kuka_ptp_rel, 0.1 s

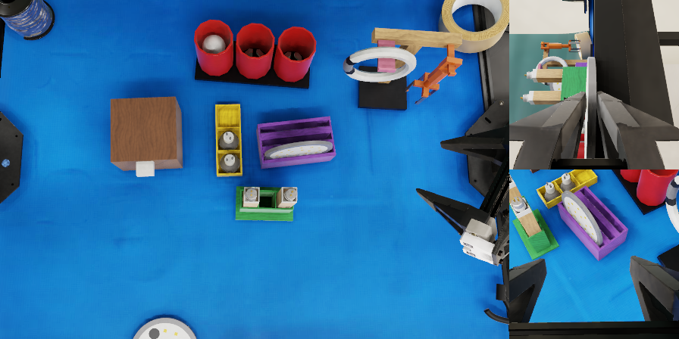R joints 53 -33 46 -56 78 98, -55 -215 245, 43 70 -57, 85 -52 0, 60. L joints -72 62 -10 81 97 -53, -351 142 1, 48 -87 1, 1 0 -100, 6. Camera -145 21 757, 17 -4 -98, -1 -100 4

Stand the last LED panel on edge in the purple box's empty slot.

R: GRIP(61.3)
L: PTP_REL {A1 -0.05, A2 0.16, A3 -0.10, A4 0.12, A5 0.26, A6 -0.08}
L: GRIP(0.0)
